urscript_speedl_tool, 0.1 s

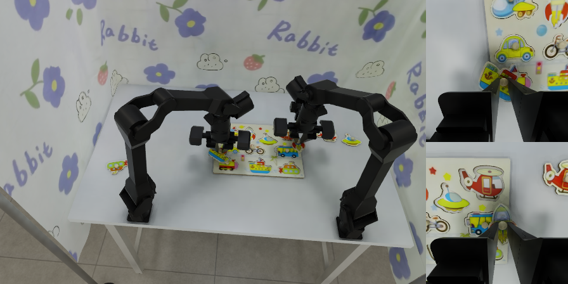R 289 827 662, 1 100 10, 100 0 -7, 10. L 23 825 621, 1 100 10, 99 0 -13, 10. Camera 881, 0 78 62, 100 0 0

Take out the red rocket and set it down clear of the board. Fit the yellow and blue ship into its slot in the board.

speedl(in_tool([-0.089, 0.232, -0.003, -0.05, 0.00, 0.02]), a=5) # right
rq_move(255) # right
speedl(in_tool([-0.079, 0.259, -0.001, 0.14, -0.04, -1.23]), a=5) # left
rq_move(255) # left
